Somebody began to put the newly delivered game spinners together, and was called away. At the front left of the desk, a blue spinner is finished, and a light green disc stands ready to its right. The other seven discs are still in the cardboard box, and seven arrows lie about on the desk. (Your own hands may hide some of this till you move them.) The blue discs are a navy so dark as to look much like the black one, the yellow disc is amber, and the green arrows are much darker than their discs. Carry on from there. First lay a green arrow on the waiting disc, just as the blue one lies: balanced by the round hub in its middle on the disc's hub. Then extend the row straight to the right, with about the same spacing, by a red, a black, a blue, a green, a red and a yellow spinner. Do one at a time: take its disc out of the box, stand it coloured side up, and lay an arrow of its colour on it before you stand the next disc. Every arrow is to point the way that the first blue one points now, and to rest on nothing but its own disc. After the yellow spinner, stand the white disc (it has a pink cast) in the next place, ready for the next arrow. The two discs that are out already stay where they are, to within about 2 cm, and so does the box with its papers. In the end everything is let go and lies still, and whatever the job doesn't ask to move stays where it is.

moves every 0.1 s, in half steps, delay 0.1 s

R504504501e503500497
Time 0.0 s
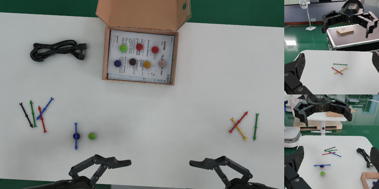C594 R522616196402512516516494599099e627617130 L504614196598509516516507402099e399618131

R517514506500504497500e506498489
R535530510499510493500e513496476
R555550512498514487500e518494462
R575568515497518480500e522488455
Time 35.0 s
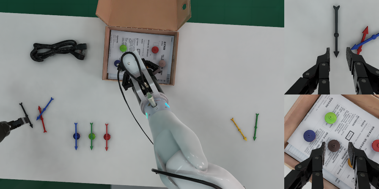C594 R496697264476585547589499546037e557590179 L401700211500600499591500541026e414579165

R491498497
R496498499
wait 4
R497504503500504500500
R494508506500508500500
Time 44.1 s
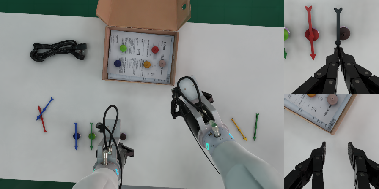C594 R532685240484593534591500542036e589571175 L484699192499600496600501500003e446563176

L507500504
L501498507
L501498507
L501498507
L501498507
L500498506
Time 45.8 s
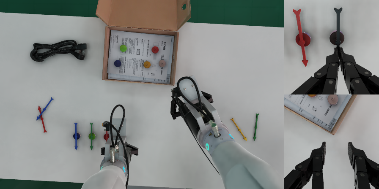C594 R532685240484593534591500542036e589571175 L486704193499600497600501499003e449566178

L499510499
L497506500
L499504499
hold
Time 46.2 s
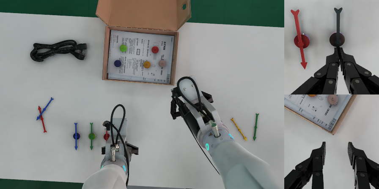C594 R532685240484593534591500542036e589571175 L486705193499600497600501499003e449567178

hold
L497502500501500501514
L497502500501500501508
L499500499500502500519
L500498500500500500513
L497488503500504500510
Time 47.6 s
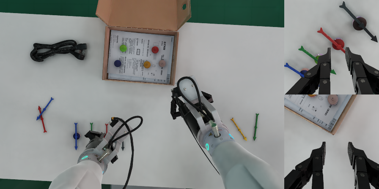C594 R532685240484593534591500542036e589571175 L470696200496600499556501417023e437565174

L434498525500588500500
L432500526500590500500
L431502525499590501500
R486504506503498500500 L431504525499588501500
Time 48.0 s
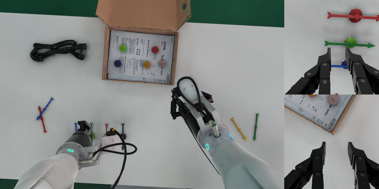C594 R532685240484593534591500542036e588571175 L457695206495600501490501401023e428568171

R473506510 L432504523500588500500
R437514525507496504500 L431506525501590501500
R410520538511498506500 L431506525501590501500
R382528543514494506500 L432506523501588501500
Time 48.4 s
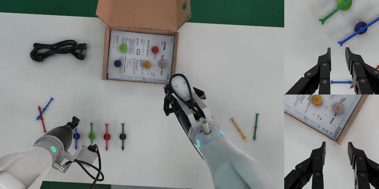C594 R525686244483591537591500542036e583573177 L446696210496600504434501425023e421571168

R366530548516492507500 L431508525500588500500
R358532548517492508500 L429510523500588500500
R359532547516492507500 L437510522500588500500
R411522522507494504500 L456508510500558500500
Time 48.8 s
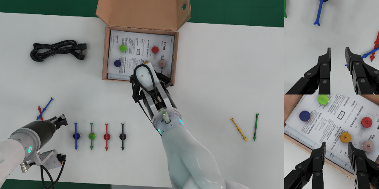C594 R498692257477585548590499544036e566582179 L432697216500600507401501488023e415575165

R425518513507496504500 L458508512500556500500
R461510514 L472506509500542500500
R438514515506496503500 L465506510500544500500
R459508513 L476506507500540500500
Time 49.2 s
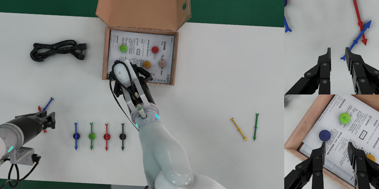C594 R488695261475582551589499545036e555588179 L425698219502600507403500525023e414578164

R459508502501498504500 L468508510500540500500
R468508505503498503500e483522494 L468508513499556499500
R480506506 L472506509500540500500
R489504497 L492508503499522499500
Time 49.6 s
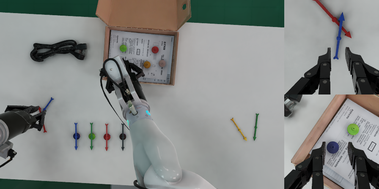C594 R481696262473581552589500546036e551591178 L417699221504600506415500553023e416581166

L499504501499512499500
hold
L507500499
hold
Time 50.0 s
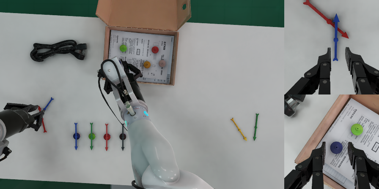C594 R481696262473581552589500546036e550592177 L416700221504600506418500558023e418582167

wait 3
R499506504
R497512506
R492526503
R486536500
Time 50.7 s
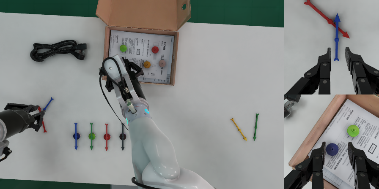C594 R482698263474581553589499546036e549594177 L417700221505600505418501558023e418582167

R489536497
R487532493
R489522494
R491516494
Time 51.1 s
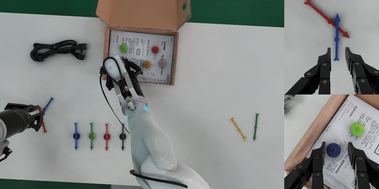C594 R482704264474581552589499546036e546599175 L417700221505600505418501558023e418582167

R491506497
R493502499
R493498499
R493500496
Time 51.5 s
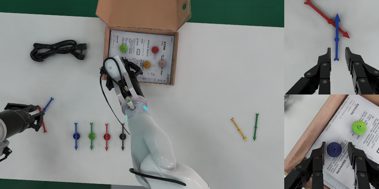C594 R481705264474581552589499546036e545600175 L417700221505600506418501558023e418582167

R494500497
R494498497
hold
hold
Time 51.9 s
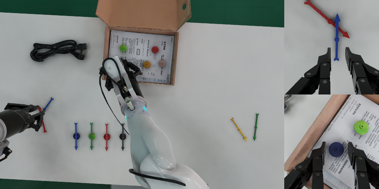C594 R480705263473581552589500546036e545600175 L417700221505600506418501558023e418582167

hold
hold
R500500500500500500465
R500500500500500500465
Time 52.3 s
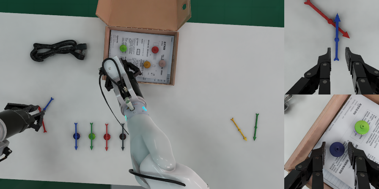C594 R480705263473581552589500546025e545600175 L417700221505600506418501558023e418582167

R500500500500500500476
R500500500500500500479
R500500500500500500479
R500500500500500500479
R500488500
R500474500
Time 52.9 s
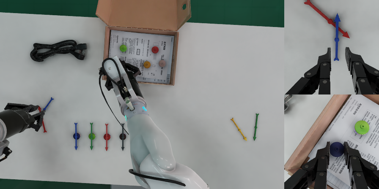C594 R480705263473581552589500546022e547598175 L417700221505600506418501558023e418582167

R507444490500492500490
R514422477500486500490
R531418454501474499490
R539428429501462499490
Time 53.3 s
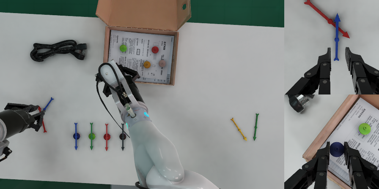C594 R479692256466581548582501557022e559590178 L417700221505600506418501558023e418582167

R549458408501454499490
R551478405501452501490
R547502395499450501490
R546512394496452501490
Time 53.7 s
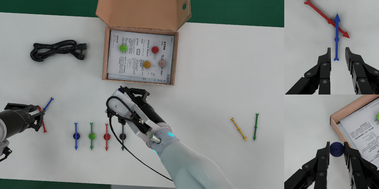C594 R486687237453581535558498581022e580584178 L417700221505600506418501558023e418582167

R540528388494454503490
R540538385494454503490e572556467
R540554385493454501490e555564467
R537562385494456500490
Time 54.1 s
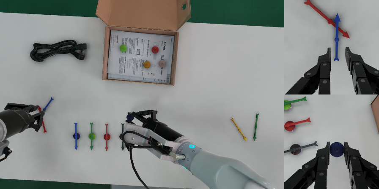C594 R494693212443581513518498598022e596592172 L417700221505600506418501558023e418582167

R529562411494466500490
R521554433496476501490
R511542460496486501490
R507534470497492500490
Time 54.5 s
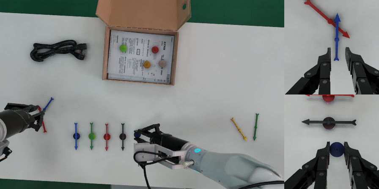C594 R498704198441581500498499600022e600600168 L417700221505600506418501558023e418582167

R501520487
R497514494
R499508499
hold
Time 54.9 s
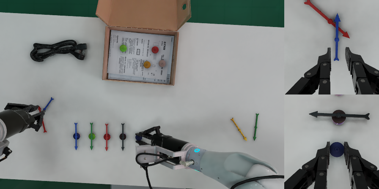C594 R499707196441581498497500600022e600603168 L417700221505600506418501558023e418582167

hold
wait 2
L503504506
L507508510501502499500
L513526513
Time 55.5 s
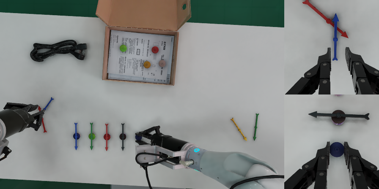C594 R498707197441581499497500600022e600603168 L417700222505600506419501558023e419583168

L513542513
L510544507
L511538503
L506526500e503514500
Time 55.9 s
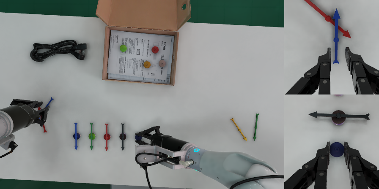C594 R498707196441581499497500600022e600603168 L418706224505600506419501558023e423587170

L504518499e497508497
L500508500e493502496
L500504500e493500496
Le490498496
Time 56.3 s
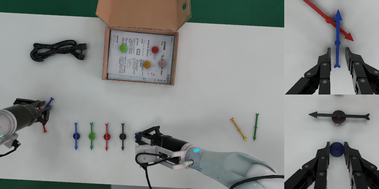C594 R498707196441581499497500600022e600603168 L418709224505600506419501558023e424589171

Le489498494
Le489498494
Le489498494
R501500501500500500515 L501502499500500500477e489498494
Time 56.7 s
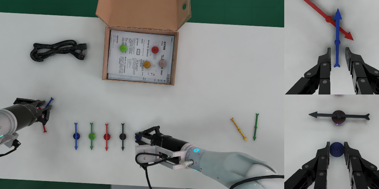C594 R498707196441581499497500600022e599603168 L419709224505600506419501558023e424589170

R501500501500500500515 L501502499500500500477e489498494
R500500500499500499513 L497502500501500501485
L496502499
hold
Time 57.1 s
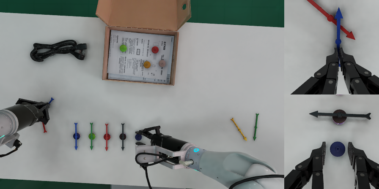C594 R498707196442581498497500600036e599603168 L419709224505600507419500558003e423589170

hold
hold
R507488501500502500500 L503490497
R510476501500504500500 L508480497500498500498
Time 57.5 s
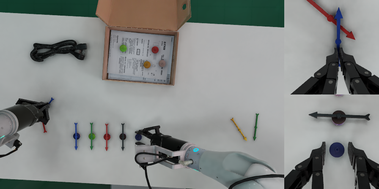C594 R498706196441581498497500600036e600601168 L420709224505600506419500558003e421587169

R545464505494516494500 L538466490500492500498
R579460511487524487500 L565462482501484501498
R618466517480534480500 L595464478503484500498
R633472516474544478500 L602470476504480499498
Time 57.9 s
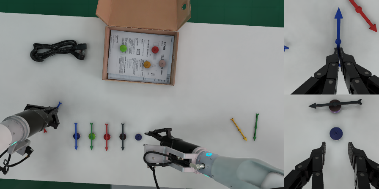C594 R512699197448585499515510598036e606593166 L433703219504600506412501548003e418582167

R642484513476550473500 L613478474504480499498
R642488513476552471500 L616482474504480501498
R642492513480554469494 L620486472503480503498
R642494516483558469494 L624488473503482500498
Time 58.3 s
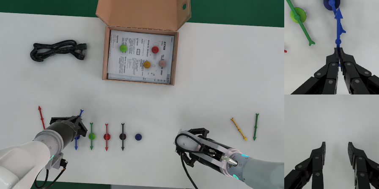C594 R540697199465594499554521581035e611582164 L455701213503600508405500530003e422576169

R643500514488558469493 L626492472503482500498
R643502514491562469500 L624494471501480501498
R642502513496562473495 L626494469501482501498
R642504513498562476500 L627496468501484501498
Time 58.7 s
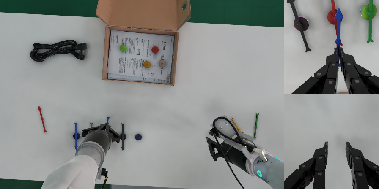C594 R568698202486599503588511547027e614575161 L479700207501600509401500512003e436574175

R643506511500562480500 L610498471501486501498
R643508511503560483500 L595498475503488500498
R623506512497550489500 L563498484503492500498
R599506508490540496500 L544498490503498500498
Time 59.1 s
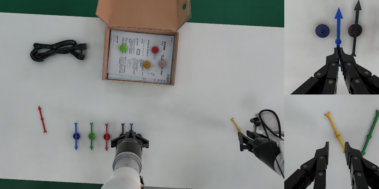C594 R596699204500600505600500507025e618573158 L498700201500600510400500501003e451573179

R559506502492528500500 L520498497
R531506497493518501500 L508498500
R510504498496508501500
hold
